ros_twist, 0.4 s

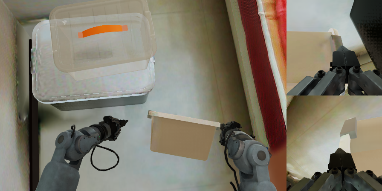R 336 -316 196, 48 -2 -88, -73 54 -41, 0. L 401 38 145, 35 -58 -74, 93 11 35, 0. Camera 147 0 1337, 28 -3 -96, -11 -99 0

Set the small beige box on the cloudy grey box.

right_twist: {linear: {x: -0.011, y: -0.014, z: -0.001}, angular: {x: 0.04, y: -0.02, z: -0.04}}
right_gripper: {position: 0.000}
left_twist: {linear: {x: 0.000, y: -0.004, z: -0.002}, angular: {x: 0.00, y: 0.00, z: 0.00}}
left_gripper: {position: 0.000}
